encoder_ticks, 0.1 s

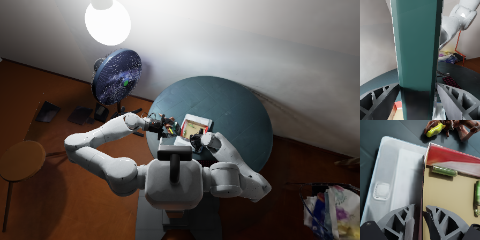R joints -90 -45 61 -118 -15 37 45, 353 -108 38, 36 42 -83, 93 -24 29, 15. L joints 22 -28 6 -104 -49 -28 -42, 326 -1 233, -9 -98 -19, -94 15 -29, 47. Camera -191 -12 1305, 48 0 -88, 3 -100 2
1019,1537,2740,702,1882,2470,2563,15,2296,1727,2122,870,1485,1735,1574,47

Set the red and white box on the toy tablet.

1018,1546,2747,678,1886,2488,2571,16,2296,1727,2122,870,1485,1735,1574,2
